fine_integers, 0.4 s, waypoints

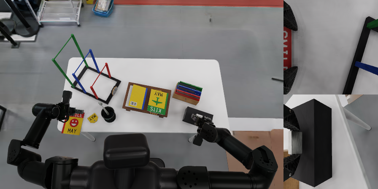R 380 -451 78, 48 -16 -86, 32 95 0, 50. L 425 405 4, 31 -2 -95, -9 -100 0, 76. Camera 35 -48 1315, 37 -1 -93, 2 -100 2
38048,-45071,7778,4256,25830,-1168,5021,42550,40497,391,30888,-1321,4906,7573

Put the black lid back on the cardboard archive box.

37947,-45050,9128,4139,25954,-1133,3770,42491,40421,1630,30896,-1286,4777,7490
